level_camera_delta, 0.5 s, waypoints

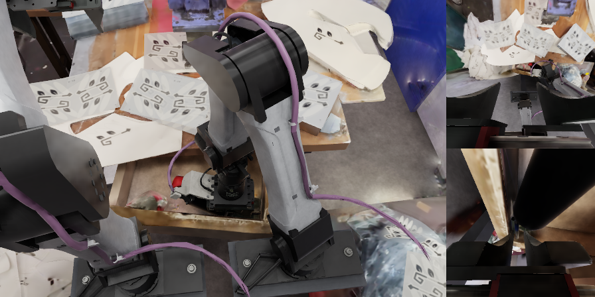R 47 785 274, -2 99 -15, 2 15 99, 23. L -212 328 374, -4 88 48, 99 -1 10, 87. Camera 699, 0 87 49, 100 0 0

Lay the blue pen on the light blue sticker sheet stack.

R507501471494502498501 L500500500
